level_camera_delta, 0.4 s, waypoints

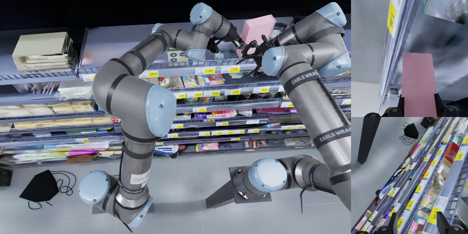R 258 614 532, -57 82 10, -54 -46 71, 55. L 305 661 728, 73 65 23, -33 4 94, 40. Camera 764, -1 89 46, 100 1 0

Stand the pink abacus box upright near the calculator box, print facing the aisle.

R500500500500500500501 L421419467459460484460
